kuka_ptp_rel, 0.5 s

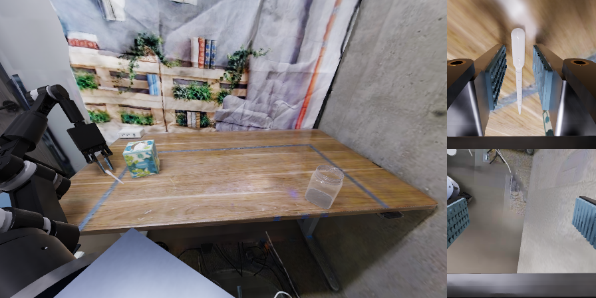R joints 53 1 -106 103 125 -20, 346 -494 170, 28 0 -96, 63 -76 18, 84. L joints -26 14 -28 96 -125 140, 344 760 28, -3 -37 -93, 100 -10 0, 23. Torso joints 81. Base. Head 28 30. Camera 95 23 455, 77 40 -50, 47 -89 0

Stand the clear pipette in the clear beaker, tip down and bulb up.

L: PTP_REL {A1 1.16, A2 -0.72, A3 -0.58, A4 -0.83, A5 0.81, A6 0.05}
L: GRIP(1.0)
SET_base({forward 0.0, left 0.0, turn_left 0.10})
